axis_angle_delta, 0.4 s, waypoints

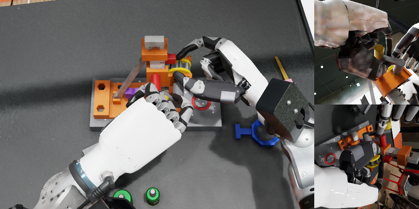R 407 -38 164, 24 96 -15, 97 -24 5, 21, tips 11 85 182, 0 122 182, -11 82 116, -28 85 117, -46 87 119. L 360 -21 158, 80 -47 -37, 15 76 -63, 10, tips 6 -89 181, -4 -117 177, -16 -83 118, -33 -83 117, -51 -87 118. Camera 94 36 769, 39 -5 -92, -14 -99 0

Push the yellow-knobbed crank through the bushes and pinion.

right position: 0.0 0.0 0.0; rotation: 0.00 0.42 0.91 0.2; gripper: 1.9; thumb: 0.0 0.0 0.0; index: 0.0 0.1 0.0
left position: 0.8 0.0 0.0; rotation: 0.04 0.39 0.92 1.8; gripper: 0.0; thumb: 0.0 0.1 0.0; index: 0.0 0.0 0.0
